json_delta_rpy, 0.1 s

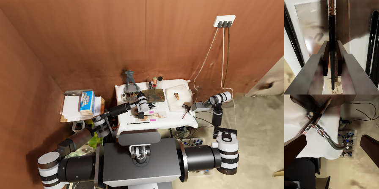R 408 -473 87, 25 3 -97, -2 -100 -4, 74. L 436 -35 26, 0 0 -100, 99 -12 0, 8. Camera -163 -2 1285, 53 -4 -84, -8 -100 -1

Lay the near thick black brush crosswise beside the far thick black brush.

{"left": {"position": {"x": 0.2, "y": 0.4, "z": -1.7}, "rotation": {"roll": 0.2, "pitch": 0.3, "yaw": -0.1}, "grip": 0.31}}
